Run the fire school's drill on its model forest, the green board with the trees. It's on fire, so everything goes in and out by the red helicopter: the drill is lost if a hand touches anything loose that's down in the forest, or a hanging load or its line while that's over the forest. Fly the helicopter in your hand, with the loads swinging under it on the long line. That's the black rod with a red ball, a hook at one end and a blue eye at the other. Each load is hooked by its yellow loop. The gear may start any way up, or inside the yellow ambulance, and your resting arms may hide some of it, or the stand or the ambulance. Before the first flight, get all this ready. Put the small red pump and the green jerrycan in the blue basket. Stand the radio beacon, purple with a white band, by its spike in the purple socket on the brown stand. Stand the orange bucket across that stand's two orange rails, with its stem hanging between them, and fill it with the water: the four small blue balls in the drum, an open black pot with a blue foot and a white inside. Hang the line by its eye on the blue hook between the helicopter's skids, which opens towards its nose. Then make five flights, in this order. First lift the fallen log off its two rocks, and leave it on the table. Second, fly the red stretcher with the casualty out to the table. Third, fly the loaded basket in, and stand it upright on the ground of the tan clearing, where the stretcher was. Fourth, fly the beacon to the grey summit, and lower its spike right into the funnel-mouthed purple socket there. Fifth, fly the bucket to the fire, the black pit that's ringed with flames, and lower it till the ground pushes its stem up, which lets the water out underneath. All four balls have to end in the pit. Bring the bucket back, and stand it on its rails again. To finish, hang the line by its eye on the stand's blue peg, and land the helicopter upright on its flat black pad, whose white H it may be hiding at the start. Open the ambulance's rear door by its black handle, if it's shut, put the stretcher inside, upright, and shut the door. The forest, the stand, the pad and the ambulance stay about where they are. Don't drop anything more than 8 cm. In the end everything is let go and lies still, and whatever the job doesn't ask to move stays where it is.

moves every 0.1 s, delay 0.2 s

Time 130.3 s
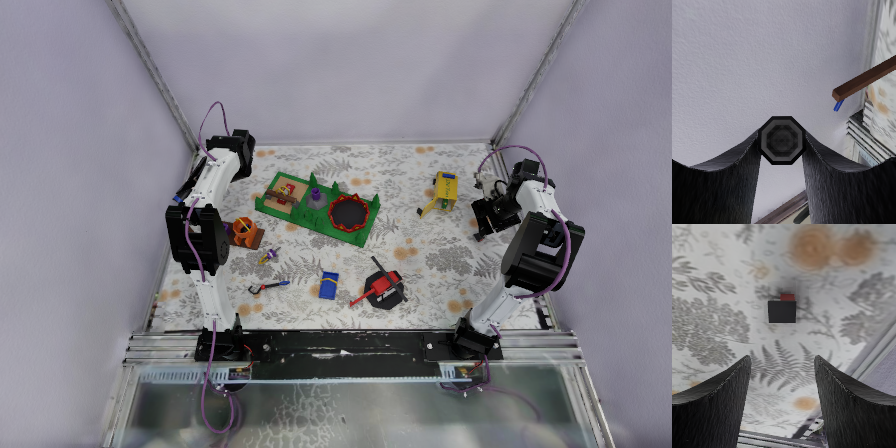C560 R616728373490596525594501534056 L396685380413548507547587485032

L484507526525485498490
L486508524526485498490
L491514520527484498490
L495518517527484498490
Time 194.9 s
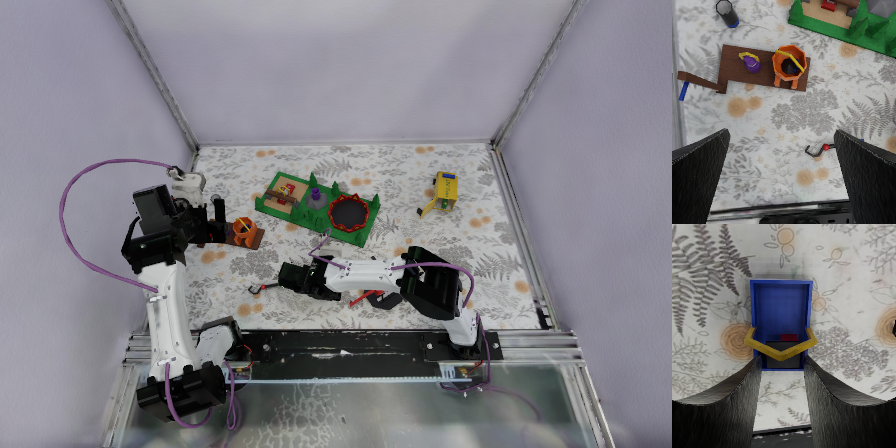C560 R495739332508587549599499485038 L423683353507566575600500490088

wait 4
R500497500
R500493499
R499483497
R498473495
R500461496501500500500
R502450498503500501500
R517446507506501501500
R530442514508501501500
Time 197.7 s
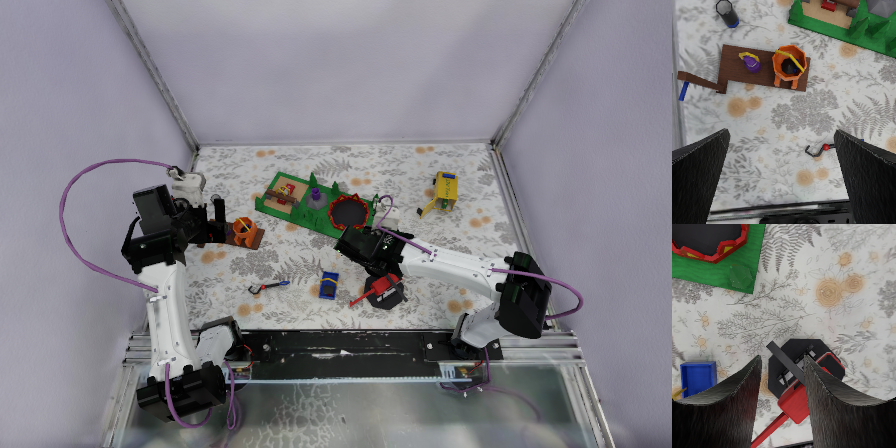C560 R532712351515569571598497482040 L423683353507566575600500490088

R526485526511498500500
R526486527512498500500
R535490530512499499500
R528489525511499500500
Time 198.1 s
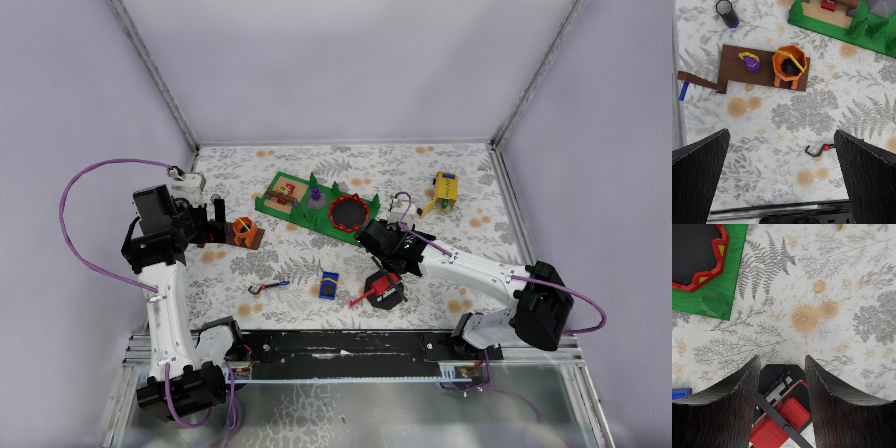C560 R541711356516564575598497481040 L423683353507566575600500490088

R525488526512498500500
R524491528512497501500
R532495531513498500500
R523493526511497501500
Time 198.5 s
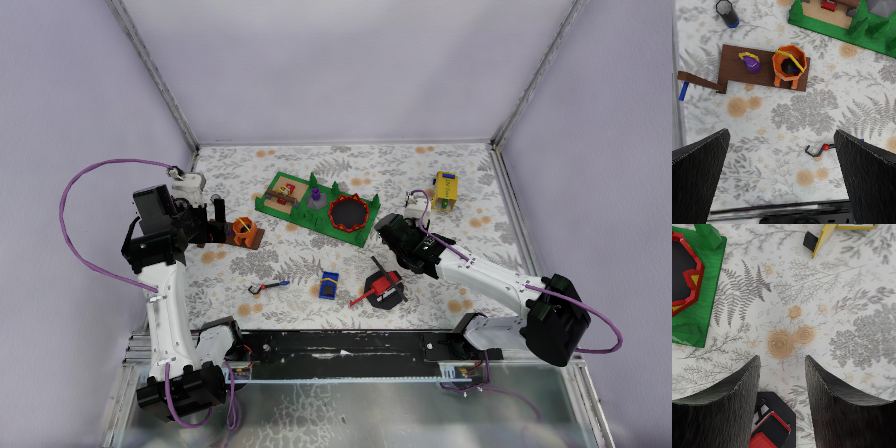C560 R553712362519557580598496479040 L423683353507566575600500490088

R516494526512494502500
R514496528513493503500
R523502530513494502500
R516497526512495503500
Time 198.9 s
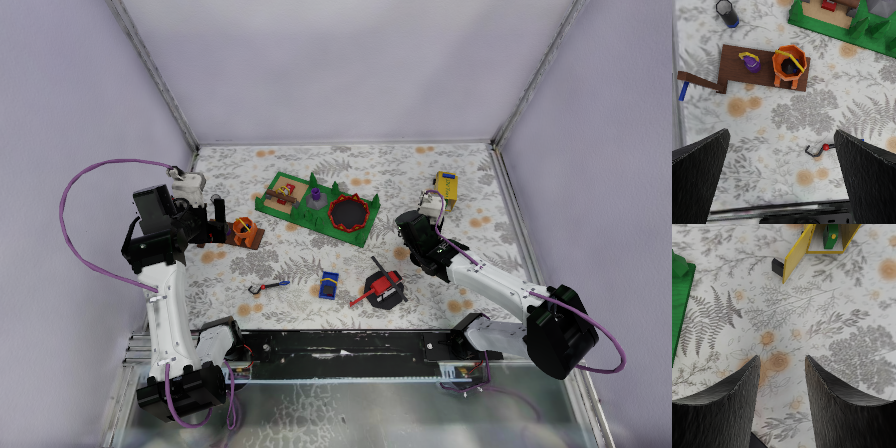C560 R564715368523551583597495476040 L423683353507566575600500490088

R512495528514493503500
R511496531515492503500
R519504533515493502500
R515500528513494501500
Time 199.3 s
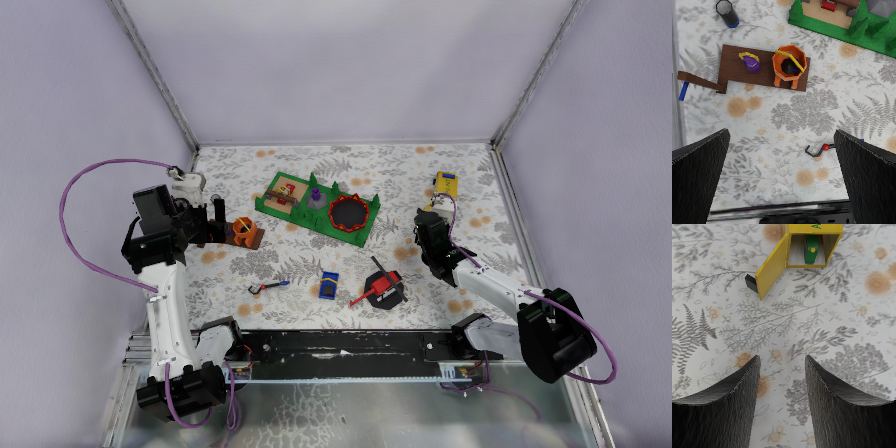C560 R573720373524546586597496475040 L423683353507566575600500490088

R511496531516493501500
R510492534519492501500
R515495534519493501500
R515497532518494500500
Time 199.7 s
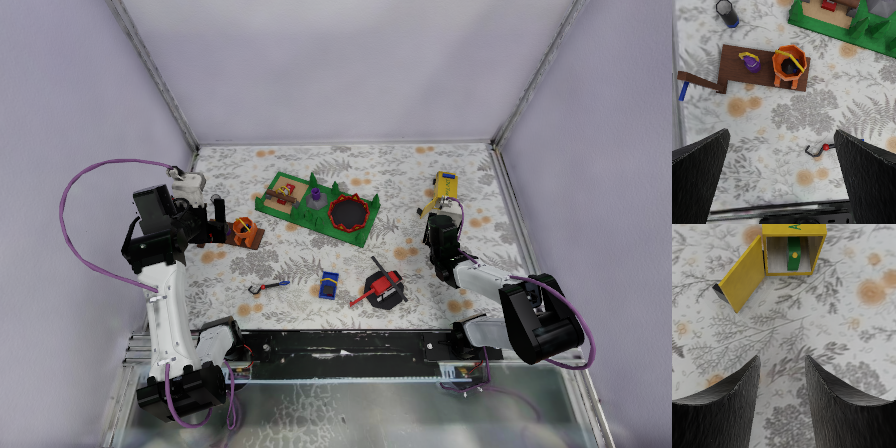C560 R581727377525542587597496474040 L423683353507566575600500490088

R506489533519492500500
R500483533520492501500
R499479528519493501500
R499478524517494500500
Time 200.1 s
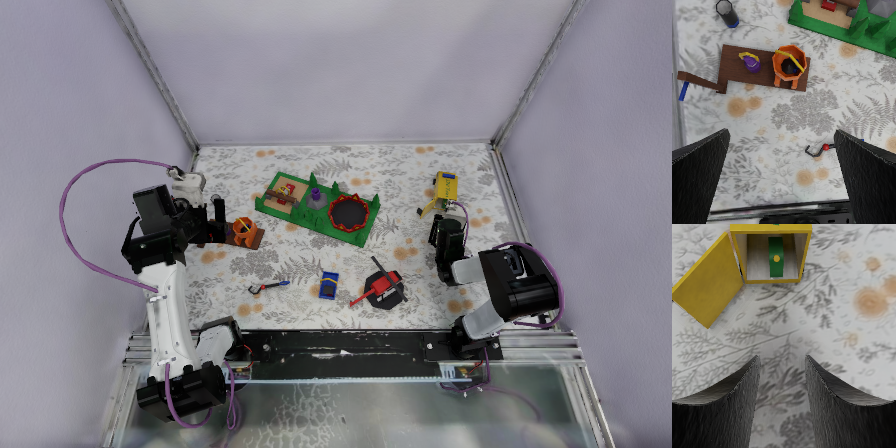C560 R587736382526538589596496474040 L423683353507566575600500490088

R498479521516494500500
R498482520514494500500
R498485518513495500500
R498484517512495499500
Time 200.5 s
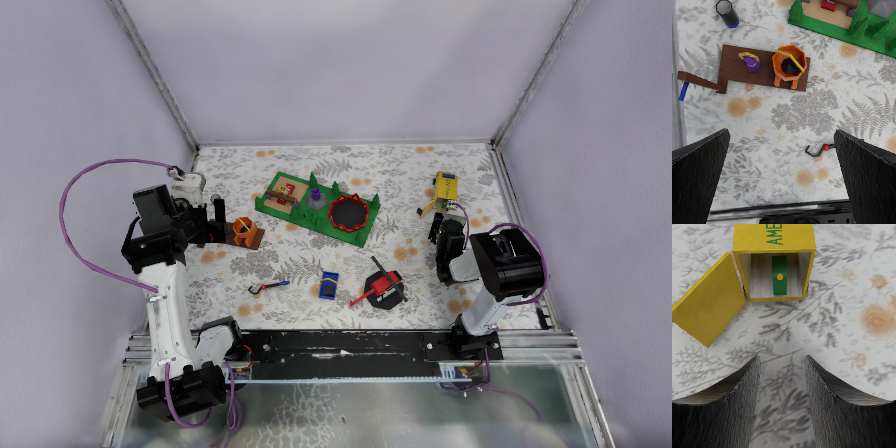C560 R587736386524531592597498475040 L423683353507566575600500490088

R497483517512495499500
R498482517512495499500
R498481516511496500500
R498479515511496500500
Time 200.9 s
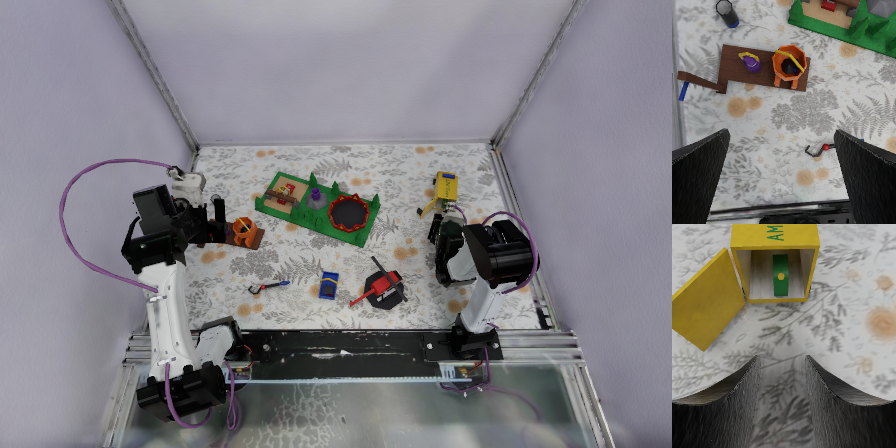C560 R588738387524529593597498475040 L423683353507566575600500490088

R497478515510496500500
R497478514510496500500
R497480513508496500500
R497481513508496500500
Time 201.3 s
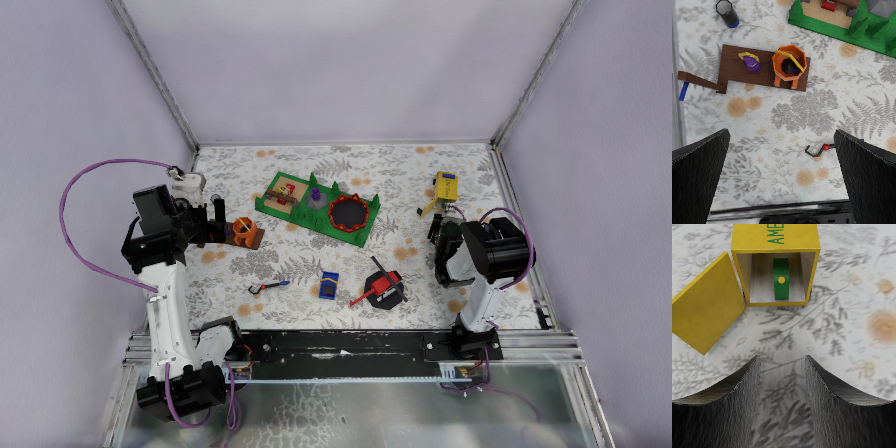C560 R588738388524527593597499475040 L423683353507566575600500490088

R497481512508496500500
R497481512508496500500
R497481512508496500500
R497481513508496500500
R497481512508496500500
R498482512507496499500
R498484511507496499500
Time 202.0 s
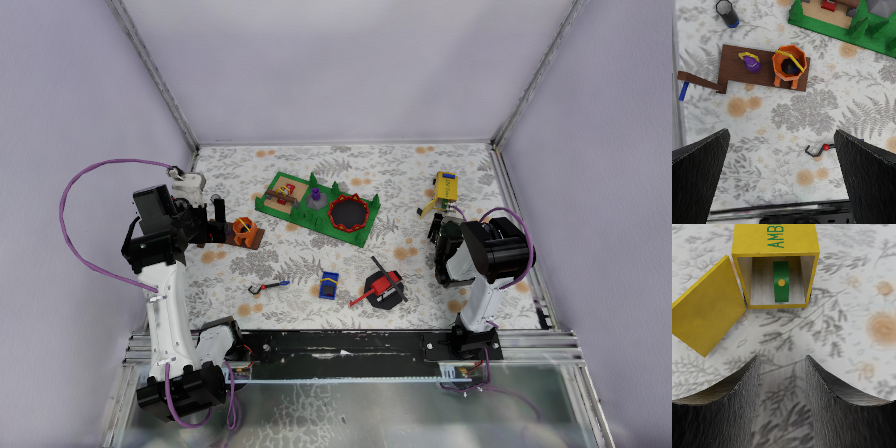C560 R588737388524526594597499475040 L423683353507566575600500490088

R498485510506497499500
R498485510506497500500
R498486510506497500500
R498486510506497500500
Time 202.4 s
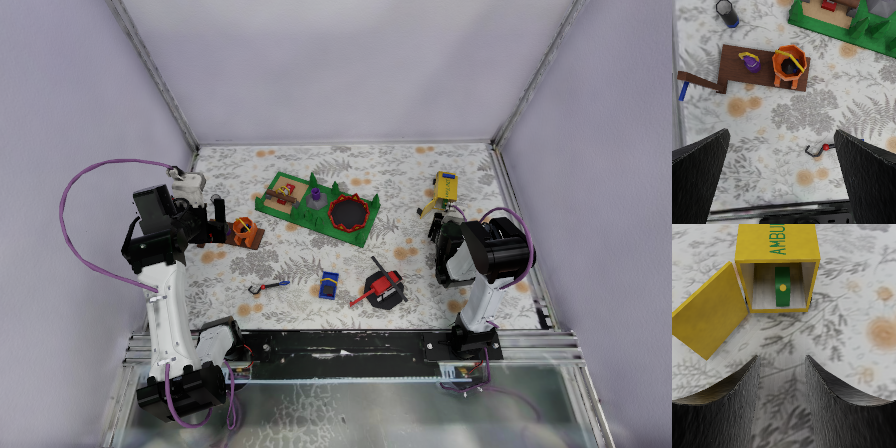C560 R588737388523525594597499476040 L423683353507566575600500490088

R498486510506497500500
R498486510505497500500
R498487509505497500500
R498487509505497500500
R498487509505497500500
R499487509505498500500
R499487509505498500500
R499487509505498500500
R498487509505498500500
R498487509505498500500
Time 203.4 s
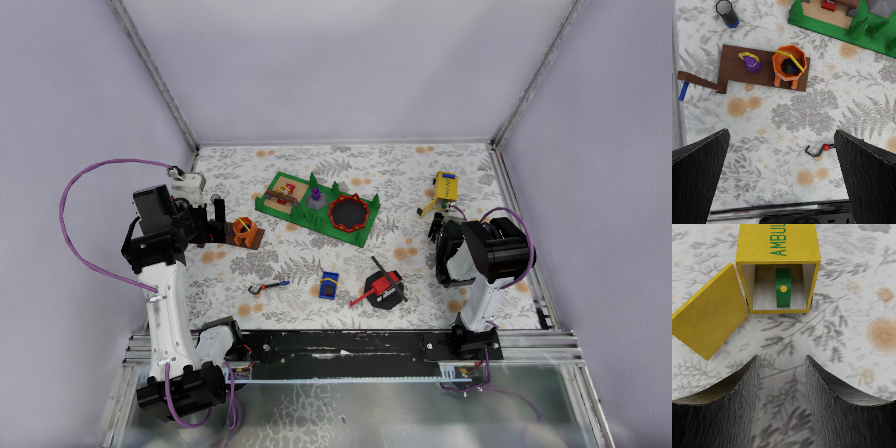C560 R587736389522525594597499477040 L423683353507566575600500490088

R498487509505498500500
R498487509505498500500
R498487509505498500500
R499487509505498500500
R499487509505498500500
R499487509505498500500
R498488508505499500500
R498488508505499500500
R498488508505499500500
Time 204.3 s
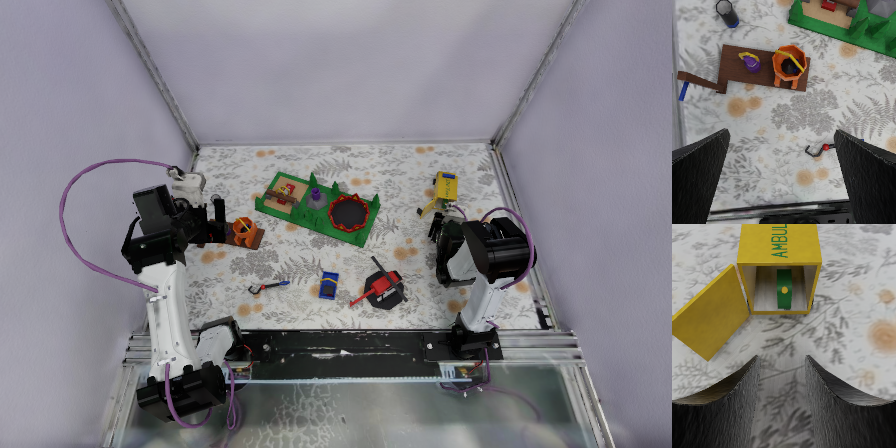C560 R587736389522524595597499478040 L423683353507566575600500490088

R498489508505499500500
R498489507504499500500
R498490507504499500500
R498490507504499500500
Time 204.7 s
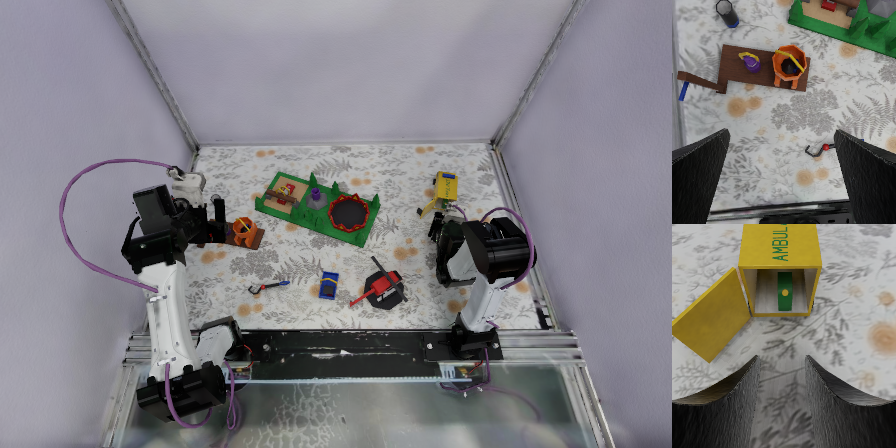C560 R587736389522523595597500478040 L423683353507566575600500490088

R498490507504499500500
R498490507504499500500
R498490507504499500500
R498490507504499500500
R498491506503499500500
R498494504
R499496502
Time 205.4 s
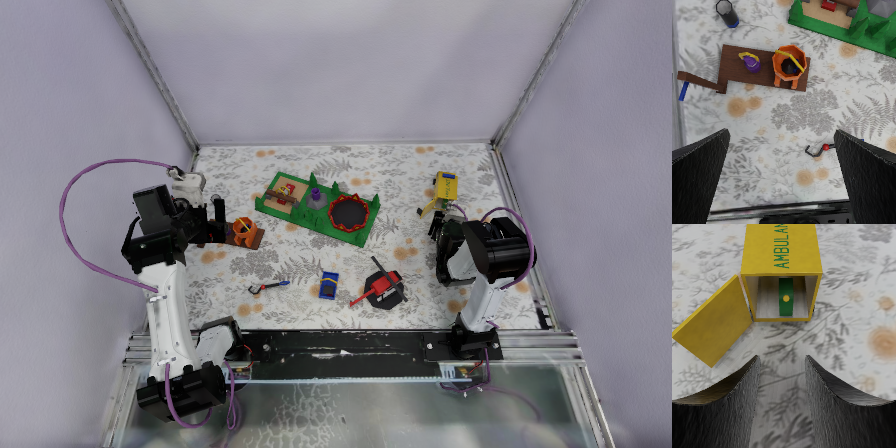C560 R587734390522521595598500478040 L423683353507566575600500490088

R499497501
R499497501
R499497501
R499497501
R499497501
R499497501
R499497501
R499498500
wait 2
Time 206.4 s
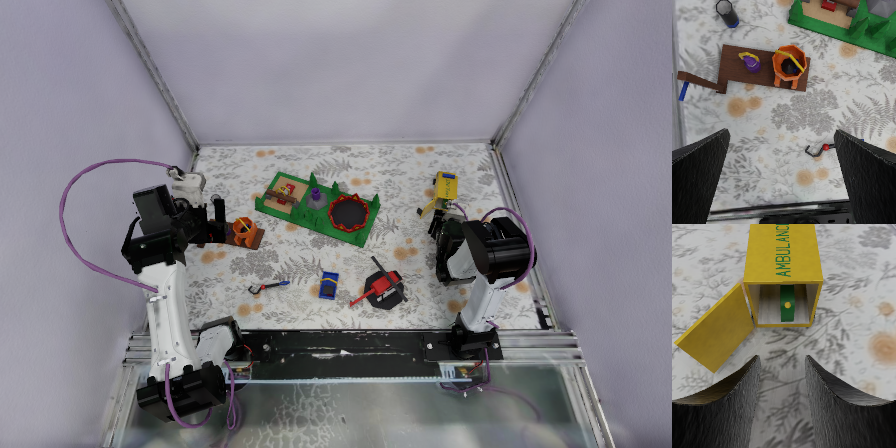C560 R587734391522521595598500478040 L423683353507566575600500490088

hold
R501499502
R502500504
R503501507501499500493
R505502508501499499493
R506504507500500499495
R506508506
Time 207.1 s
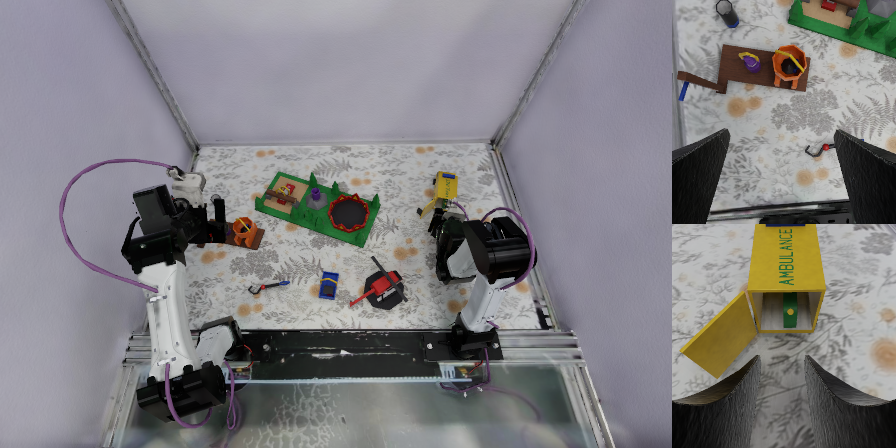C560 R587732393521518596598501479035 L423683353507566575600500490088

R505509506
R505509504
R504510501
R503510499
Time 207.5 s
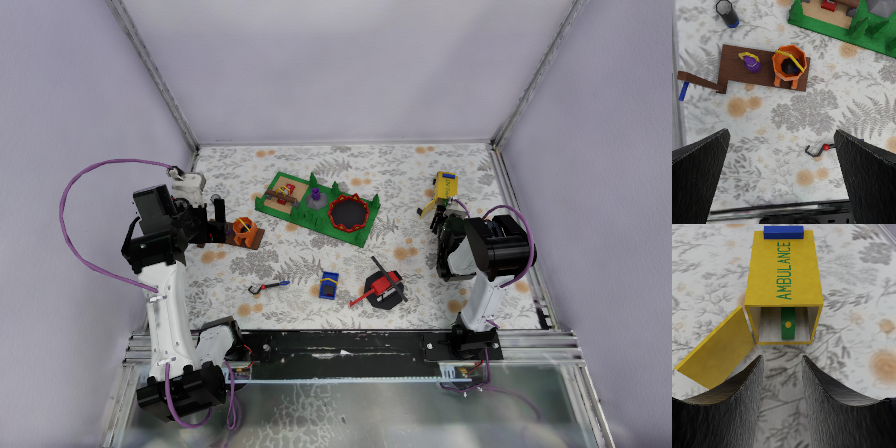C560 R588732395521517596598500479035 L423683353507566575600500490088

R502510499
R502509499
R503509499
R502509499
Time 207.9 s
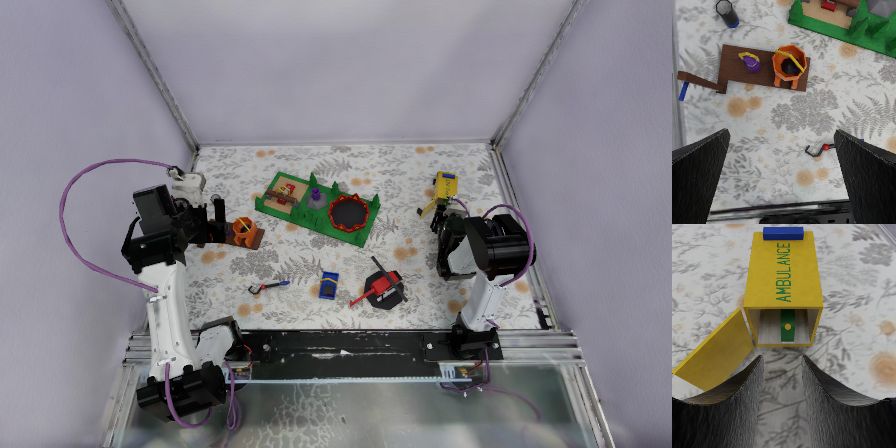C560 R588732395520517596598500479035 L423683353507566575600500490088

R502509499
R503509499
R503509499
R503509499
R502509499
R503509499
R502508499
R502505499
R502505499
R502505499
